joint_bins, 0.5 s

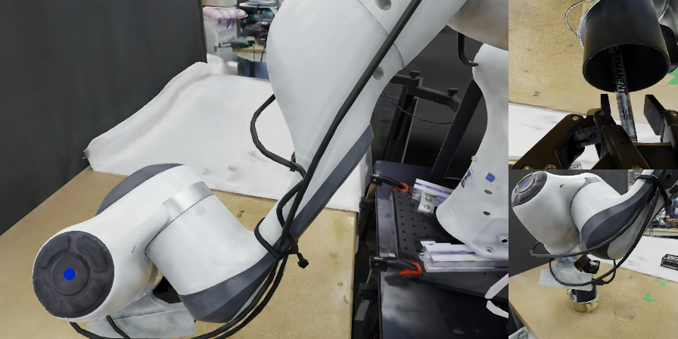R joints 48 49 -13 -89 -34 123 124, 602 288 141, 27 -57 -77, 90 43 0, 39. Camera 324 585 622, 23 -77 -59, -96 -29 0

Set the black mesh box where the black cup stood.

125 90 130 105 132 117 124 115
